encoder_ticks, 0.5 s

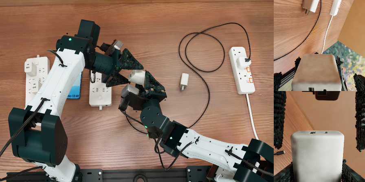R joints 57 84 31 38 44 -45, 309 -2 191, 96 19 -20, 27 -53 81, 47. L joints -12 106 86 -63 58 -26, 322 30 208, -12 -84 -52, 23 -54 81, 78. Camera 47 29 905, 30 -1 -95, -3 -100 0
2695,3003,2402,2483,2550,1536,47,1907,3253,3025,1332,2709,1751,78

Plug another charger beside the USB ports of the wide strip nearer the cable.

2695,3003,2402,2483,2550,1536,3,1906,3252,3023,1334,2709,1742,39
